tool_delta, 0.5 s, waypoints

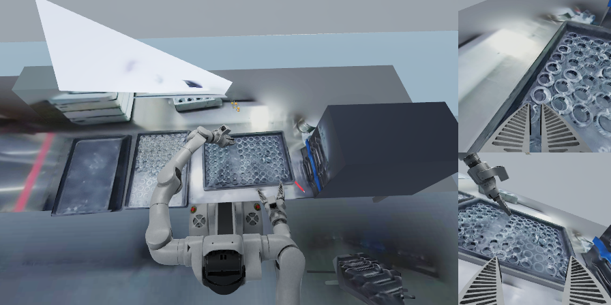R 216 1241 480, -6 42 91, 93 -31 20, 119. L 21 1338 839, 55 75 36, 53 1 -85, 17. Camera 1401, 0 87 49, 100 0 0

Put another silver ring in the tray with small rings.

L496504504499499499483
